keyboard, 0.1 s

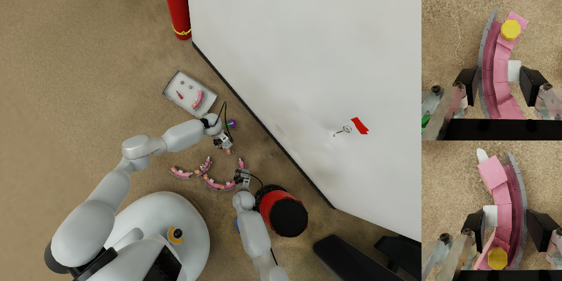R 188 1240 -104, 10 90 42, 98 -1 -21, 47. L 85 1213 46, 27 91 -31, -72 -2 -70, 47. Camera 1267, 0 100 6, 100 0 0

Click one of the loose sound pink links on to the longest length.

R> s1 x26 L> d9 s1 q1 x25
